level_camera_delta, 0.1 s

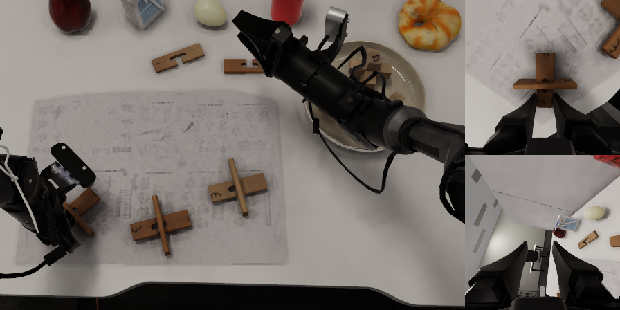R 28 663 456, -75 1 66, 15 98 14, 43. L -261 833 213, 0 100 -1, 71 -1 -70, 27. Camera 859, 1 93 37, 100 -1 0

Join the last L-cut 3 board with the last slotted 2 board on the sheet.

R500500500500500500501 L500500500500500500491
